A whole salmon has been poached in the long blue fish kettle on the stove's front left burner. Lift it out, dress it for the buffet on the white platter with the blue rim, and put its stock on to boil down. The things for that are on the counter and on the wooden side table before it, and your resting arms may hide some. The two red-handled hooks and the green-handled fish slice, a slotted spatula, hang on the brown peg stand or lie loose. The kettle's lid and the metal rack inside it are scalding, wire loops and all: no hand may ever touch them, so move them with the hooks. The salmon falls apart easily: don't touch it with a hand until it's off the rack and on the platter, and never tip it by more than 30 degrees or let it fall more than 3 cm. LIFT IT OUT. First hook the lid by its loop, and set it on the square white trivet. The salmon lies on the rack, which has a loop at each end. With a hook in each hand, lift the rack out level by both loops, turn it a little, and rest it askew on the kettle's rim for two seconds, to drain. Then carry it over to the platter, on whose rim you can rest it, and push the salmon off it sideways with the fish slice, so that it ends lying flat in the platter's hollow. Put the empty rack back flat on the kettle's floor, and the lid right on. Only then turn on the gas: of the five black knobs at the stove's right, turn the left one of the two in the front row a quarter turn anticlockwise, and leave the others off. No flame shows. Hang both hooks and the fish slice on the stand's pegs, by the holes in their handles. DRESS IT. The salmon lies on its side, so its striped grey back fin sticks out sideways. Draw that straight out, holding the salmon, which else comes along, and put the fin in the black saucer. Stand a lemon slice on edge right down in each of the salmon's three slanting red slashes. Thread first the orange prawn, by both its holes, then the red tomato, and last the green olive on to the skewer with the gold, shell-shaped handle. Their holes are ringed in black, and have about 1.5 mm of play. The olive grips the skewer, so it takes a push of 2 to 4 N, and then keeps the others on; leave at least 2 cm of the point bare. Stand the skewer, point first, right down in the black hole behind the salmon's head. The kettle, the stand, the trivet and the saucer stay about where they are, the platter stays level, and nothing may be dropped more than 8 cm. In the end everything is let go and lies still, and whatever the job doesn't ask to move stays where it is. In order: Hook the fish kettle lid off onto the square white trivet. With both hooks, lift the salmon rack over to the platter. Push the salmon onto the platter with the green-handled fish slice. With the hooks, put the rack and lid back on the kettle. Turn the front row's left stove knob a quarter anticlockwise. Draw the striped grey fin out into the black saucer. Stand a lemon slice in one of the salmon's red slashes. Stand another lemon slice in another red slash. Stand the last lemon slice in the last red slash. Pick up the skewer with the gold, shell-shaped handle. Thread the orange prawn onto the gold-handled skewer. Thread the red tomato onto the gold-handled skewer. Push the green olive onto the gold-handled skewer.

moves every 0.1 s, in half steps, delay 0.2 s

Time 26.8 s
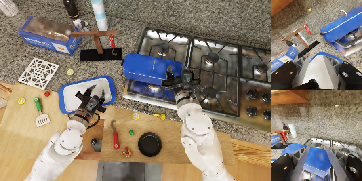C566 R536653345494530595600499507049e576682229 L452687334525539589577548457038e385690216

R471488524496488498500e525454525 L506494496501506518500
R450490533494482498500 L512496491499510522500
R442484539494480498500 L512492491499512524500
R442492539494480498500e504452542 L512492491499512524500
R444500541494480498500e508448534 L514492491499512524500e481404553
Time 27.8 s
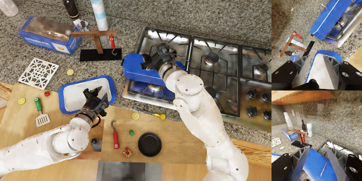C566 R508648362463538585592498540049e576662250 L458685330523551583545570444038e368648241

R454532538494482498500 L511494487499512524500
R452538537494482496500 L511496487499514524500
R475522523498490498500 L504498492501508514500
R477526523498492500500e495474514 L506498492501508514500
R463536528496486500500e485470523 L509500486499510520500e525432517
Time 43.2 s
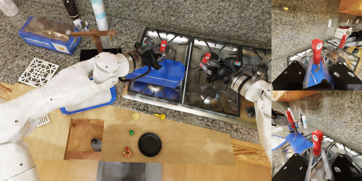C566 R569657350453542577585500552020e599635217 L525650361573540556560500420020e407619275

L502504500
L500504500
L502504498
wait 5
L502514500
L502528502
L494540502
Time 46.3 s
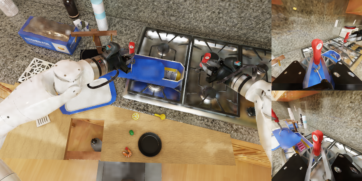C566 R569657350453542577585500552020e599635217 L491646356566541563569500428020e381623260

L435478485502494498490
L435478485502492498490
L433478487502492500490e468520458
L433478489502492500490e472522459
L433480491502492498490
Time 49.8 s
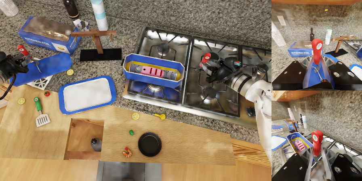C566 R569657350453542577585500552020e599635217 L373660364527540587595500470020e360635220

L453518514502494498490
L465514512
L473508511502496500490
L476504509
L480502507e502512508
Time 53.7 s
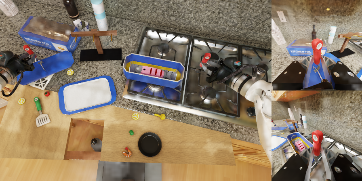C566 R569657350453542577585500552020e599635217 L374669372527540588596499471020e361636228

L544480500500508500490
L554478497500508502490
L572466498500510502490
L548480498500508500490
L546482500500508500490
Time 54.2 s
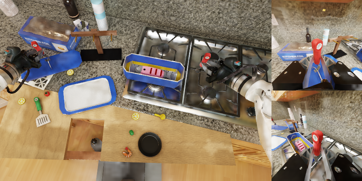C566 R569657350453542577585500552020e599635217 L387662371532540586594500465020e361636229

L554484497500508500490
L576476498500512500490
L548486498500508500490
L546490498500506500490
L556492499500508500490
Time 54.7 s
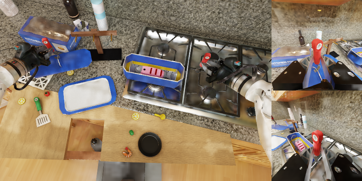C566 R569657350453542577585500552020e599635217 L401656371539540583591500458020e362635232

L580486498500512500490e509512524
L548492498498506502490e505514516
R488502503 L544498496498506502490
R478506505 L556502497500508502490
R470508506500500502490 L580500496500512500490
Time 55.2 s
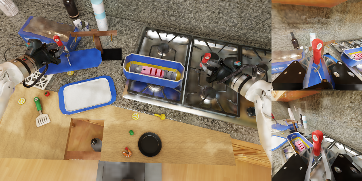C566 R569657351453542577585500552020e599635217 L414653371544539581588500453020e364637236

R482506503 L548502498498508500490
R474508503 L544502498498508500490
R462510508 L556500499500508500490
R452514508502498502490 L576500498500512500490
R472510505 L548502498500508502490
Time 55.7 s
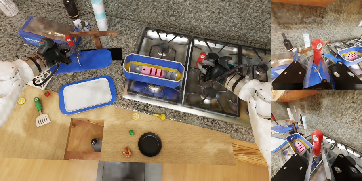C566 R564657352453541578586500552020e599636217 L428653371550540577584499446020e366637240

R472510505 L544502498500506502490
R462508510 L556506499500508502490
R450512509 L580506494500512500490
R472510503 L546506496498506500490
R472510503 L544508498498506500490e513514521
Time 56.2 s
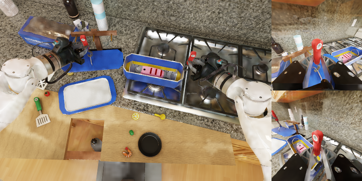C566 R556659355453540578585500552020e598637220 L442652371555539574580500440020e369638246

R466512508500500502490 L556510499500508502490e520518529
R452514508 L574510496500512500490
R472510505 L540510498498506502490
R478506503 L540510500498506502490
R480508505500500500490 L554510501500508502490
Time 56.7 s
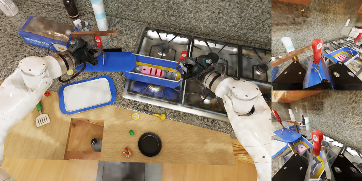C566 R547661357452539578585500552020e598638223 L459653370561539569575499434020e374640253

R470508504 L576512498500512500490
R482506501 L542510500
R492504500 L540510500500506502490
R498504500 L554510501500506502490
R500504500 L576512496500510500490
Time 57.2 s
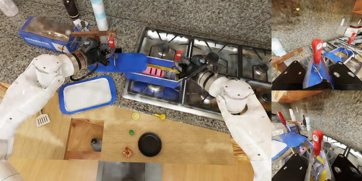C566 R542662358452539578585500553020e597639225 L472655370566539564570499429020e379641259

R502504500 L544514498498506500490e523514519
R500504498 L538518498498506502490e525516519
R500504498 L546518500498508502490
L554518495498510502490
L538518498498506502490
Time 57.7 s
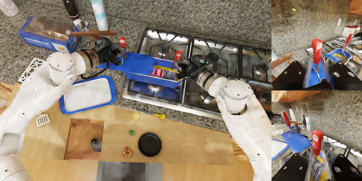C566 R542662358452539578585500553020e597639225 L485655370570539561566500425020e385643265

L528514499
L520522499498502502490
L512526499
L508530500498502502490
L508530498
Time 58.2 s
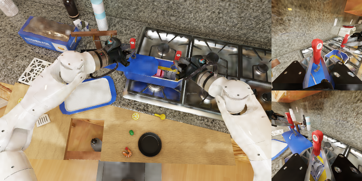C566 R542662358452539578585500553020e597639225 L494656370572538557562500422020e390644268

L508528498
L508528498498502502490
L508526498
L502524498
L502518498
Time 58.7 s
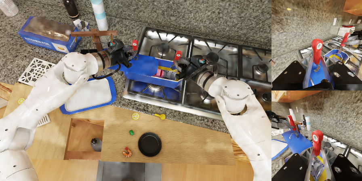C566 R542662358452539578585500552020e597639225 L497659370573538556561500421020e391645269

L498516500
L498516500
L498516498
L500516496
L500512498
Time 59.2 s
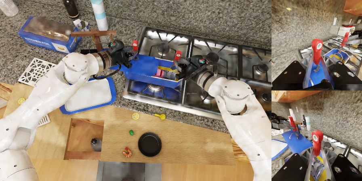C566 R542662358452539578585500552020e597639225 L497660370573538556561500421020e392645269

L500508500
L500504500
hold
hold
hold
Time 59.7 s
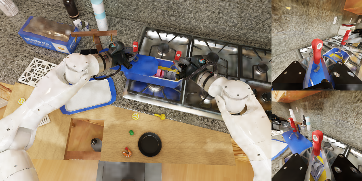C566 R542662358452539578585500552020e597639225 L497662370573539556561500421020e392645269

L488494497
L476488493498498502490
L462484498
L462482502
L464484506
L468478510
L480468507
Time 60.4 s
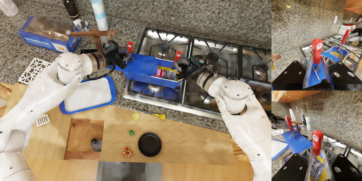C566 R542662358452539578585500552020e597639225 L491661369572541556561499421020e388644267

L490462507
L500458502
L500458500
L498456500
L498450500
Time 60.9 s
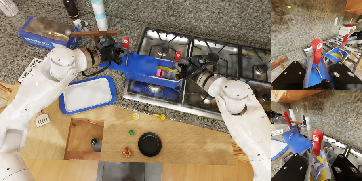C566 R542662358452539578585500552020e597639225 L487654370572541556562499421020e387641266

L473452489504494498490
L447462479504492498490
L437472475504492498490
L443474473502492498490
L442474471502492498490
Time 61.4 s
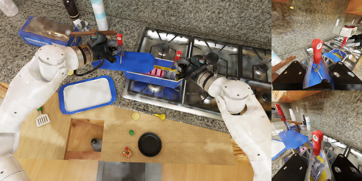C566 R542662358452539578585500552020e597639225 L479647367569541559565500424020e383639263

L440472471502492498490
L439476473502492500490
L439476475504492500490
L439476475504492498490
L437476477502492498490
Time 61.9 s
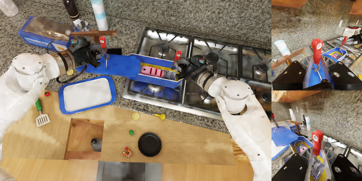C566 R542662358452539578585500552020e597639225 L462644360565541564571499429020e373638251

L435476481502490500490
L435478483502490500490
L435478485504490498490
L433478485504490498490
L435480487504490500490
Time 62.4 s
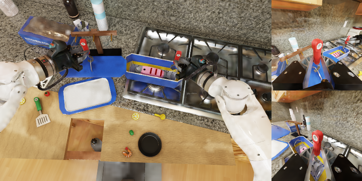C566 R542662358452539578585500552020e597639225 L445641355559541570577499436020e365637240

L435482491502490500490
L432486496502490498490
L430486498502488498490
L426488502504488500490
L426492502504488500490
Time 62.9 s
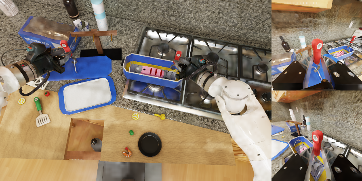C566 R542662358452539578585500552020e597639225 L428640353552541575582499443020e362636229

L426494506502488498490
L428500508502488498490
L426502510504488500490
L426506510502488500490
L431510514502490500490
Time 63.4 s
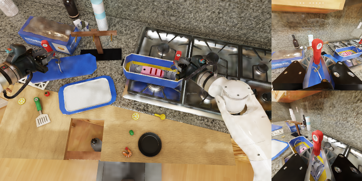C566 R542662358452539578585500552020e597639225 L410641354544541580588499452020e360635222

L431512516502490500490
L429514516502490500490
L431518518502490500490
L433524520502490498490
L437526519502490498490
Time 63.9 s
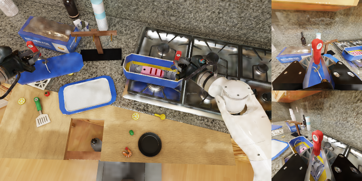C566 R542662358452539578585500552020e597639225 L393646357537541583591500459020e360634219

L437528521502490500490
L439530521502492500490
L443532523502492500490
L441532523502492500490
L441532523502492500490
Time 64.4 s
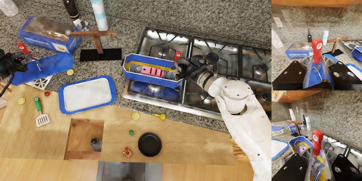C566 R542662358452539578585500552020e597639225 L377655362531541586594500466020e360635220

L441530521502492500490
L463514514
L471512512502496500490
L473512513
L471516512502496500490
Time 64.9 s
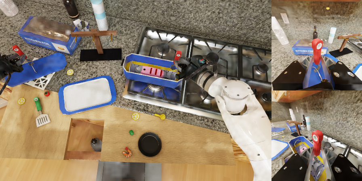C566 R542662358452539578585500552020e597639225 L365663366526541587596500472020e360637224

L474510509
L480506509
L484504509504498500490
L488498507
L494500504
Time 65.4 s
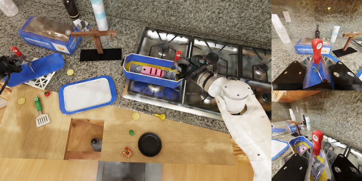C566 R542662358452539578585500552020e597639225 L360668368524541588596500473020e361638226

L498502504
L500506502
L500506502
hold
L498492502
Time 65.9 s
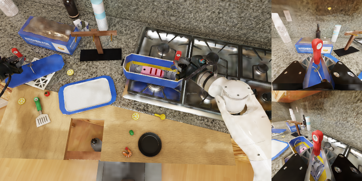C566 R542662358452539578585500552020e597639225 L359671369524541588597500474020e361638227

L498488504
L498488504
L500488504
L500488504
L500490502
L500492502
L500494502
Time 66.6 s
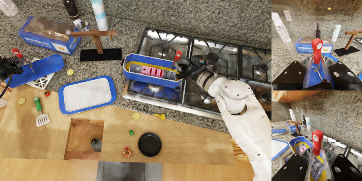C566 R542662358452539578585500552020e597639225 L358672369524540588597500474020e361639227

L500496500
hold
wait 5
L498508500498498498490
L498518500
L500530500
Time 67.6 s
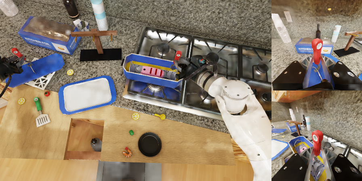C566 R542662358452539578585500552020e597639225 L358671369524540589597500474020e361639227

L502536500
L502536500
L500536500
L500536500
L500536498
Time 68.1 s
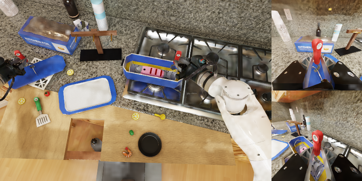C566 R542662358452539578585500552020e597639225 L358676369523540589597499475020e361639227

L504538498
L506530500
L516520503
L524516507
L535514510
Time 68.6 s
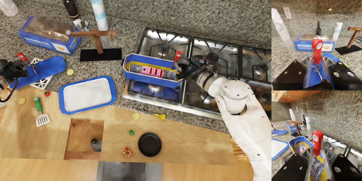C566 R542662358452539578585500552020e597639225 L359680370523539589597499475020e361640228

L535512510
L526496509
L518484505
L510468503
L506460500
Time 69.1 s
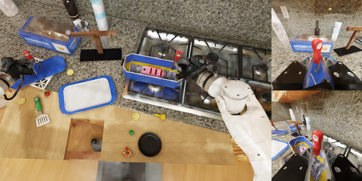C566 R542662358452539578585500552020e597639225 L365680372523539589597499475020e362641229

L502474498
hold
L502514498
L500514498
L500514498
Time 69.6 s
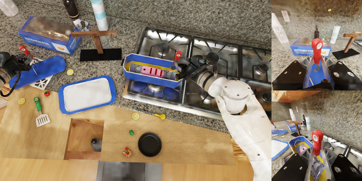C566 R542662358452539578585500552020e597639225 L366672373523539589597499475020e362639229

L502510498
L502506498
L502504498
L500504500
hold
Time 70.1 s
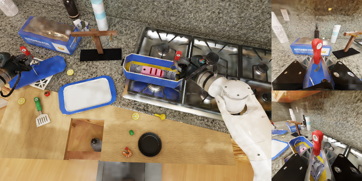C566 R542662358452539578585500552020e597639225 L366673373523540589597499475020e362639229

hold
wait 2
L524488499500504500490
L548474498500508500490
L564458499502510500490
L564454501504508500490
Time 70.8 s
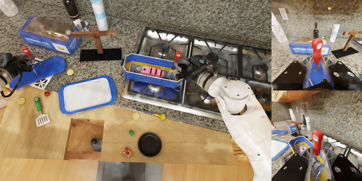C566 R542662358452539578585500552020e597639225 L369673372525541588596499473020e362639229

L566454501502510500490
L540470500502506500490
L540468500504506500490
L554466499502508500490
L568458498502510500490
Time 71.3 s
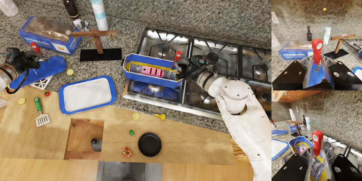C566 R542662358452539578585500552020e597639225 L383666372531541586594499466020e362639229

L544470500502506500490
L544476500502506500490
L556474501502508500490
L578466500502512498490
L544476500502506498490
